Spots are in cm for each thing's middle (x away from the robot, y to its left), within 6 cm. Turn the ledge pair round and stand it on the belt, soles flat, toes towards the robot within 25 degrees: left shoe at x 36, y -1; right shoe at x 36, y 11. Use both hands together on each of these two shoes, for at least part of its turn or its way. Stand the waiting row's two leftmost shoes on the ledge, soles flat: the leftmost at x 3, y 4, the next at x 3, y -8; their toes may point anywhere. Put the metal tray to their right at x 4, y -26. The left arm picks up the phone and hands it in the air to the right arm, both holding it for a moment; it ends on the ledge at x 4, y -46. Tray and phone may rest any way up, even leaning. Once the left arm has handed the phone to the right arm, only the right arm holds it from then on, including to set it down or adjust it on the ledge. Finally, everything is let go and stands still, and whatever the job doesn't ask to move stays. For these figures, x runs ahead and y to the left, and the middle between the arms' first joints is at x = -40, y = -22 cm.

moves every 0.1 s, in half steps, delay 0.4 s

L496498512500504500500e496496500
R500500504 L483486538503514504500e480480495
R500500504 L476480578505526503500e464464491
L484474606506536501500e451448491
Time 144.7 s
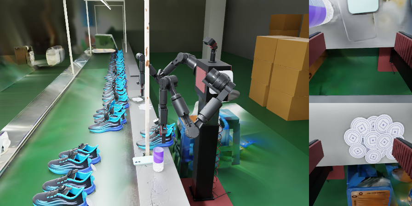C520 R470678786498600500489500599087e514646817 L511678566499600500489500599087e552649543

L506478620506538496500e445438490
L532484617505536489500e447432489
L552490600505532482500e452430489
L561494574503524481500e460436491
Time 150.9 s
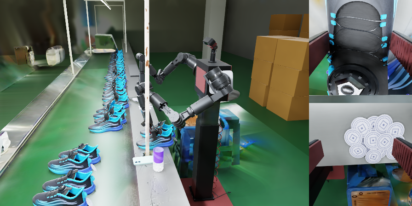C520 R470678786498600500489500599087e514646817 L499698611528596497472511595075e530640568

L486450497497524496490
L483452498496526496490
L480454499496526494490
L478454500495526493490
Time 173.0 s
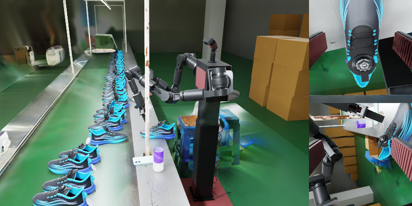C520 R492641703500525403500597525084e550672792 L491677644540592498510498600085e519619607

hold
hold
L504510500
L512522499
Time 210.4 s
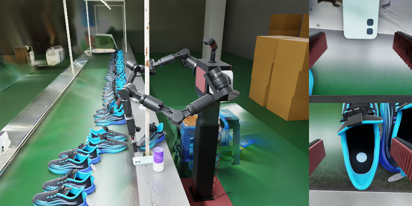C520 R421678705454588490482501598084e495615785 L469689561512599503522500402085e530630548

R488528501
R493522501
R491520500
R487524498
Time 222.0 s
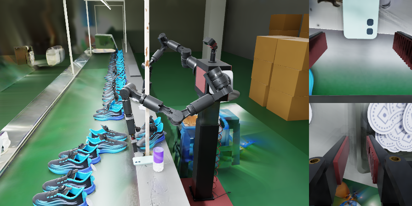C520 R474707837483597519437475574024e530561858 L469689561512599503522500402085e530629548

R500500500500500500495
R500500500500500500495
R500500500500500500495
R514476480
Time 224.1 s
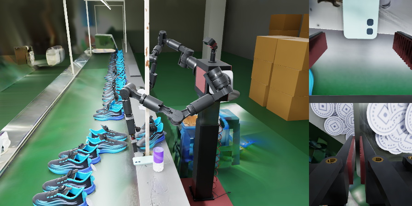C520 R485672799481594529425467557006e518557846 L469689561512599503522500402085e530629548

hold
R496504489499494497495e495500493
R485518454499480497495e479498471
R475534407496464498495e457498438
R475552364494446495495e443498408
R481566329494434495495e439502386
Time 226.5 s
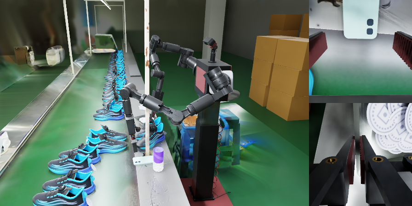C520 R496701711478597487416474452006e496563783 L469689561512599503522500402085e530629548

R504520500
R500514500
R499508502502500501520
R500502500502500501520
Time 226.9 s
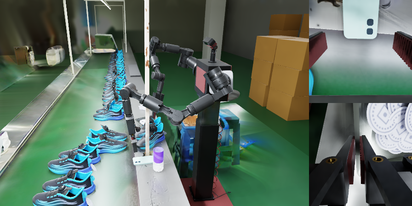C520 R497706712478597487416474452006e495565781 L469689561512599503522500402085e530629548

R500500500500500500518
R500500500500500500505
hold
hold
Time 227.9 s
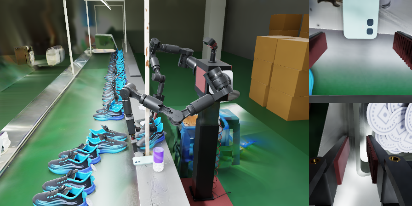C520 R497708712478597488416475452024e495566780 L469689561512599503522500402085e530629548

R518414509500500500533
R486414506499502502521
R455414504499500502512
R437414504
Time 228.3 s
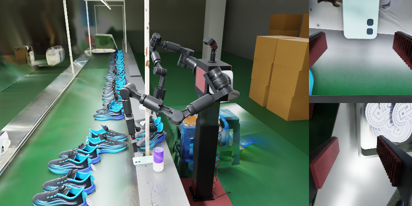C520 R501693714478597487416474452058e498557786 L469689561512599503522500402085e530629548

R437414504e519468550
R440412503e521472542
R440412503
R440414503
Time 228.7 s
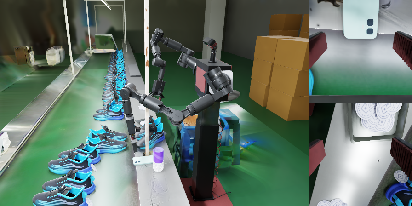C520 R497676716477597488417474450084e501548794 L469689561512599503522500402085e530629548

R440414503
R464448500
R487482498
hold
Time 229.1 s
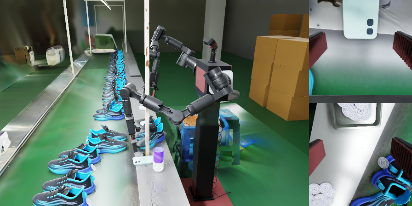C520 R483657717477597488417474451084e505543803 L469689561512599503522500402085e530629548

hold
hold
L516536504501502494500e507506495
L548602511504504479500e517514488
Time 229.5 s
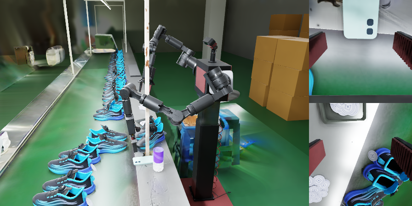C520 R478649717477596487417473452084e506542806 L469689561512599503522500402085e531630548

L563618508505504476500e520514488
L538566499503500486500e513510491
L512518499
hold
hold
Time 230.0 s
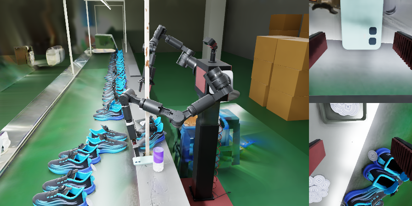C520 R478649717477596487417473452084e506542806 L474701562520598505520500402085e532631547

hold
L501510498
L503518499499502502500
L504520500
L504520500
L502518501
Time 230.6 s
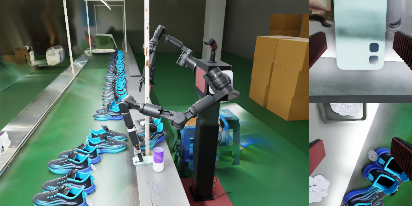C520 R478649717477596487417473452084e506542806 L478707563524597506520501402085e534632546

L502514501
L502512501
L502510501
L503508499e502494492
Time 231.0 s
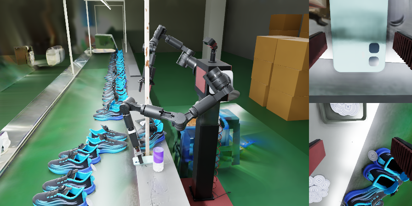C520 R478649717477596487417473452084e506542806 L478710562523597505519500402085e535633546

L503506499e501492489
L503500499500500500495
L501496498500500500495
L500496500500500500491
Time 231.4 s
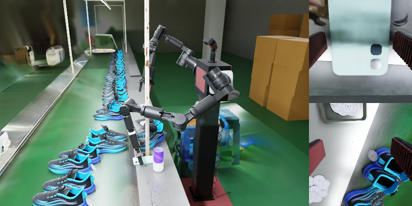C520 R478649717477596487417473452084e506542806 L479713563524597505518501402085e535634546

L500496500500500500494
L500496500500500500492
L500498500500500500494
L500498500500500500486
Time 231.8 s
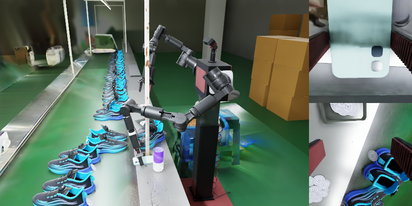C520 R478649717477596487417473452084e506542806 L479713562523597505519500402079e535633545

L502500501500500500486
L501478494500500500460
L501456485500500500460e497474480
L508438479510494507460e526480444
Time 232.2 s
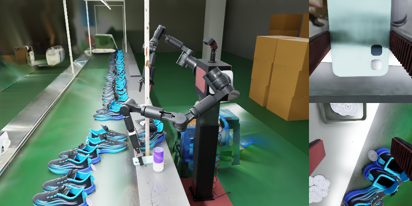C520 R478649717477596487417473452084e506542806 L479712562523597505519500402075e535633545

L515428479519488516490
L524426479521488520490
L525426481520488519490
L527426487517488515490
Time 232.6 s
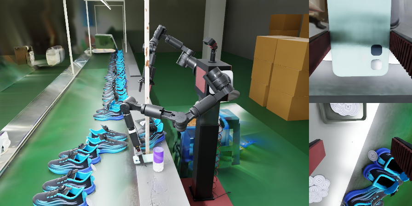C520 R478649717477596487417473452084e506542806 L479707561523597506519502402074e537631541

L527426491515490514490
L530426495513492513490
L532426498512492513490
L534428504511492510490
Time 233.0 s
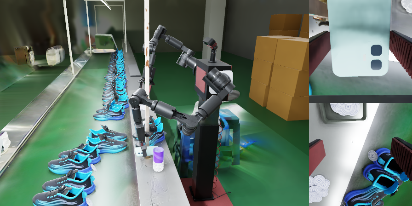C520 R478649717477596487417473452084e506542806 L483691558509597522527519405074e548630527

L535428506507492508490
L535428511505494507490
L537428515504496506490
L540428518501496503490
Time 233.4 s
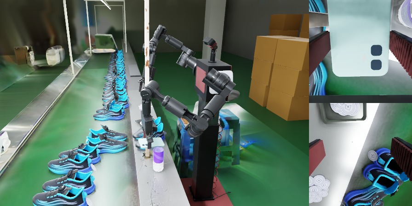C520 R478649717477596487417473452084e506542806 L489676558499595531531530410074e558629519

L539426520499496502490
L540426527497498501490
L541426530496498500490
L544428533494500499490
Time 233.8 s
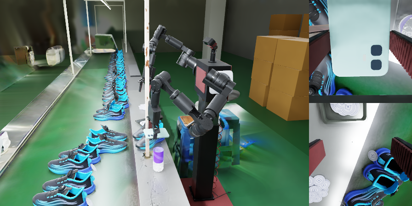C520 R478649717477596487417473452084e506542806 L497662561494594535535534413074e561627516

L545428534492500498490
L547428540489502495490
L548426542488502494490
L551426546484502492490
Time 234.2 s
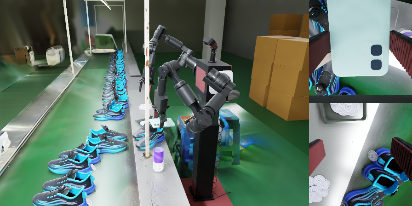C520 R478649717477596487417473452084e506542806 L507645567495594532539532413074e557618514

L552428549482504491490
L552426553481506488490
L553426558479506487490
L555426564479508485490
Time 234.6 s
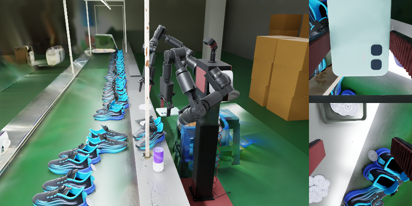C520 R478649717477596487417473452084e506542806 L517633575500597525541523412074e548606516

L559428566477508484490e435398593
L536456540487506491490e468434553
L509484513
hold
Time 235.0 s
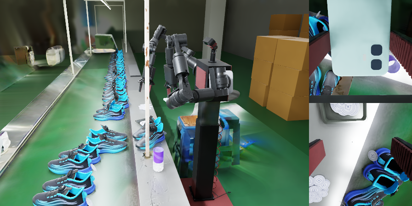C520 R478649717477596487417473452084e506542806 L530617587512599509541503409074e533587528

hold
hold
L498502517502498496490e494500508
L491506563505494489490e479498532
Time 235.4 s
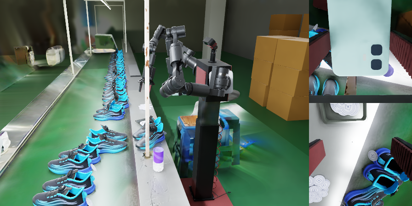C520 R478649717477596487417473452084e506542806 L535611593517599503539496408074e526578537

L478514623510490480490e463498564
L463530679512484472490e451500596
L450552719510476471490e447502623
L438580742505470478490e452504644
L426612747498466486490e460508659
L416640733495466497490e475512664
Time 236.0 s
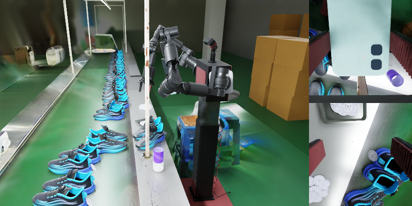C520 R478649717477596487417473452084e506542806 L530614615529595511546496411074e521578549

L409654705492468507490e491516659
L410652669492472516490e505518646
L419634629491480522490e514518624
L434600590494488521490e515516595
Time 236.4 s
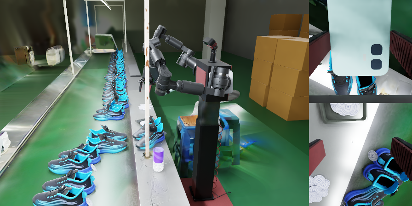C520 R478649717477596487417473452084e506542806 L517631658535592519562492422074e514579573

L460560552495494513490e511510557
L486524522497498505490e505504525
L497504505
hold
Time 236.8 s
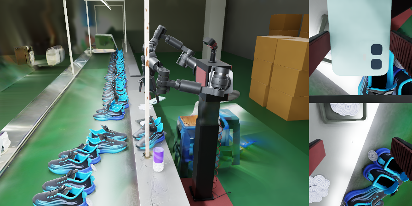C520 R478649717477596487417473452084e506542806 L498663692519596519576498435074e514583601

hold
hold
R501500503502496501500e499500502
R505502507504486502500e500502504
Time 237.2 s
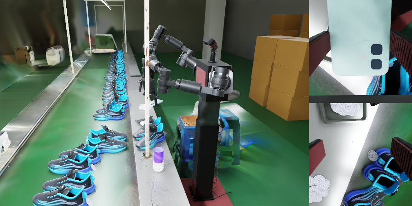C520 R478649717477596487417473452084e506542806 L496666695516597518577499437074e515584607

R510506512507472504500e500504509
R512508515512458506500e501504512
R517510520513448509500e500504513
R518512522515442510500e501506521
R519512525517440511500e501506521
R520510523517438511500e502506519
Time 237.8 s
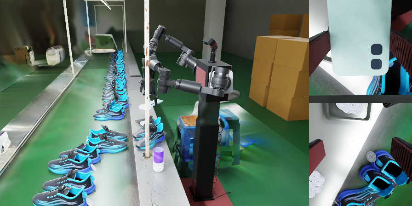C520 R480650718477597488426474438084e506542807 L496666695516597518577499436074e515584607

R518510522517440511500e502506519
R514508521515446510500e502506519
R513506518512454508500e501506516
R511504514508466506500e503504513
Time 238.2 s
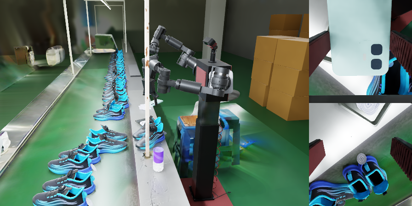C520 R484653724475596489467480408084e506544811 L496666695516597518577499436074e515584607

R505502507507480504500e500502504
R501500503504492502500e498502499
hold
hold
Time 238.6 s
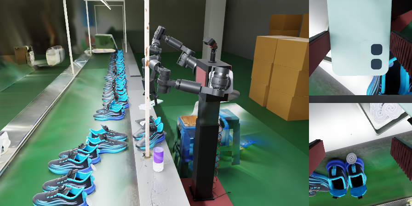C520 R486654727473596489498488401084e507544814 L496666695516597518577499436074e515584607

hold
hold
R504500497500496500500e499500497
R511502488503486499500e496502491
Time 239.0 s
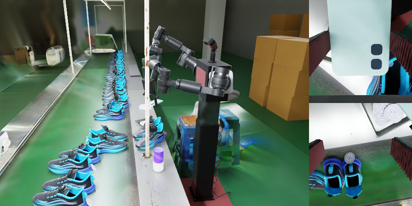C520 R487654728473595489504490401084e506545814 L496666695516597518577499436074e515584607

R519504476507474499500e491504478
R528504467510462498500e487506469
R536504460511452496500e487508464
R543506455510448494500e484510461
R549506453510446494500e484512456
R549504453509448496500e486514457
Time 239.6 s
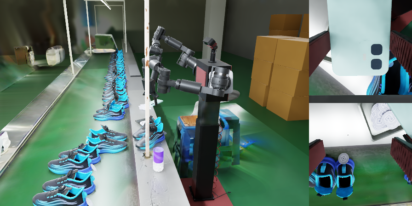C520 R490655724475596488523494403084e505546811 L496666695516597518577499436074e515584607

R547504456507452495500e487514460
R543504464504458496500e490512466
R534504472504468497500e493510474
R522502484502480496500e495506484
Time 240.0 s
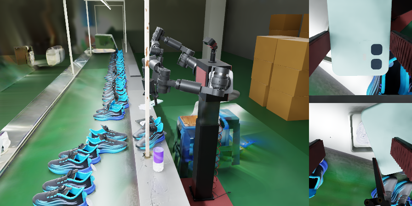C520 R498656715482598487555500417084e503547804 L496666695516597518577499436074e515584607

R508500493501492498500e498502495
hold
hold
hold
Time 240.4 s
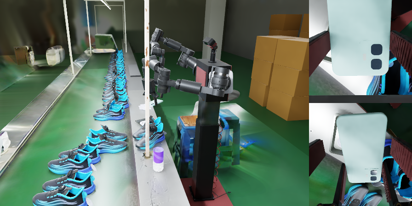C520 R506656709488598487576501435084e501550798 L496666695516597518577499436074e515584607

hold
R502508501
R504516502
R504520502
R503518504
R503516504
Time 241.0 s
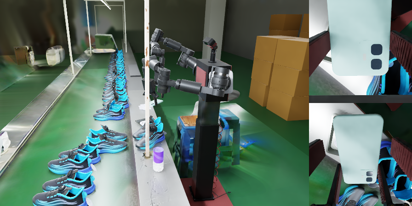C520 R506657708489598487577500437084e501550797 L496666695516597518577499436074e515584607

R504514502
R504512502
R501512503
R501508503
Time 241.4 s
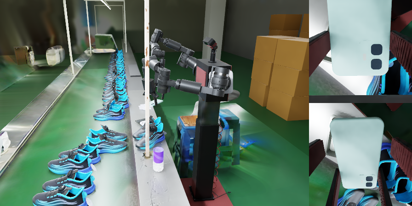C520 R507660709489598487578500437084e500551797 L496666695516597518577499436074e515584607

R500508500
R498508499
R500508500
R500508500
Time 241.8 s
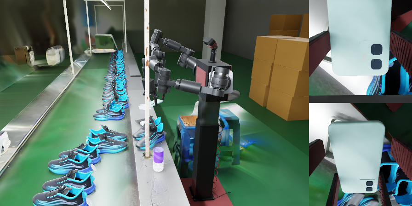C520 R507662709489598487578500437084e500552796 L496666695516597518577499436074e515584607

R500508500
R498506499e504490496
R498506499e504490496
R498504499
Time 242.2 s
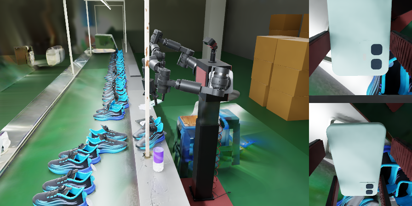C520 R507664709489598487578500437084e499552796 L496666695516597518577499436074e515584607

R500504500
hold
R500504500
R500506500
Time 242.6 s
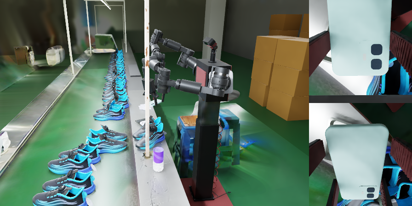C520 R507665709489599487577500437084e500552795 L496666695516597518577499436074e515584607

R500506500
R498504499
R498506499
R500506500
R500504500501498498460
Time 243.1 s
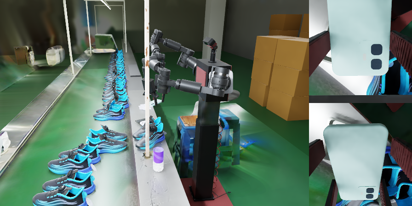C520 R507666709489598487578500437084e500552795 L496666695516597518577499436074e515584607

R500500500501500498460
R500500500500500500460e504492497
R500500500500500500460
R499500502500500500460
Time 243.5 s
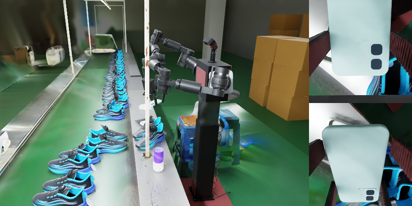C520 R507667708489599487578500437081e499552795 L496666695516597518577499436074e515584607

R500500500500500500460
hold
hold
hold
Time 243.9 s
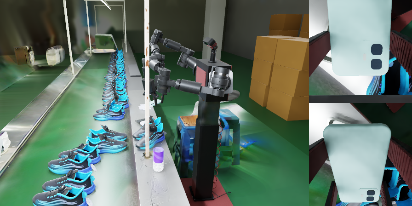C520 R507667708489599487578500438074e500552794 L496666694516597518577499437074e515584607

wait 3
L498500499500500500514
L498500499500500500513
L500500500500500500512
L500500500500500500507
hold
hold
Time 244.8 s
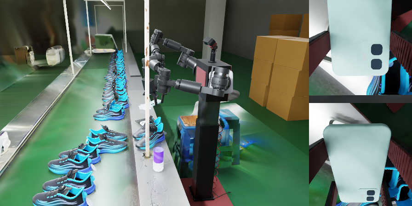C520 R507667709489599487578500437074e500551794 L496666695516597518577499437079e515584607

hold
L497484496
L495466493
L490438488
L487420487
L485412486
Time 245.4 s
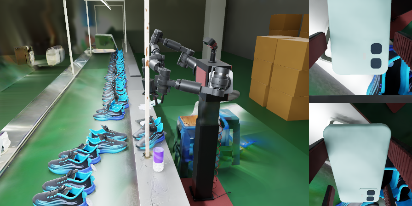C520 R507667709489599487578500437074e500551794 L495665695516597518577499437085e515582607

L485412486
L491448491
L496484498
hold
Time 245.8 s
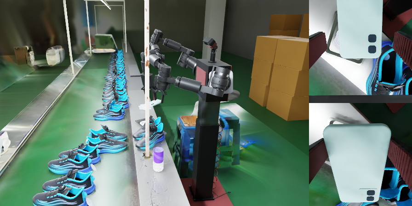C520 R507667709489599487578500437074e500551794 L493653692516597518577499436085e516577607

hold
hold
R480522517500502500490e495510518
R433578562496508500490e488536563
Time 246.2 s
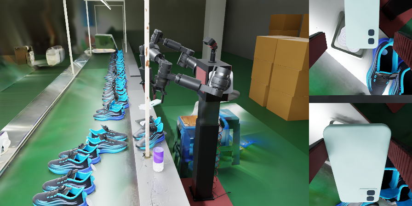C520 R507667709489599487578500437074e499552796 L491643691515597519578500437085e517572607

R395642628496514500490e490560614
R399676691500516500490e502568638
R436664710505514498490e517556630
R476612658505508498490e520534589
R496548574e510514539
R499510515
